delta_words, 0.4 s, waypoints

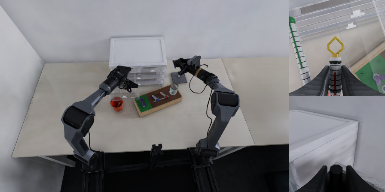R 223 763 686, -65 16 74, 75 1 66, 23. L -98 815 540, 10 90 42, 97 0 -23, 14. Camera 990, 1 87 50, 100 -1 0

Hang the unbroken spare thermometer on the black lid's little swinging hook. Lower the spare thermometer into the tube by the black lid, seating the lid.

R right 0 tipaway 0 close 18 L close 9
